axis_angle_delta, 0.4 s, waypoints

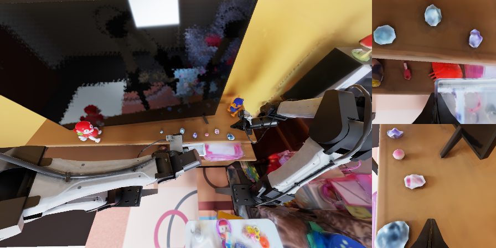R 328 -277 49, 17 80 -58, 98 -22 -1, 0. L 193 23 56, 63 -13 -77, 4 -98 20, 2. Camera 27 -2 576, 52 0 -85, -1 -100 -1

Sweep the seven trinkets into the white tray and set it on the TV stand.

right position: -0.2 0.0 -0.1; rotation: 0.12 0.78 -0.62 0.4
left position: 0.4 -10.4 -7.6; rotation: 0.38 -0.83 -0.40 3.5; gripper: 0.0
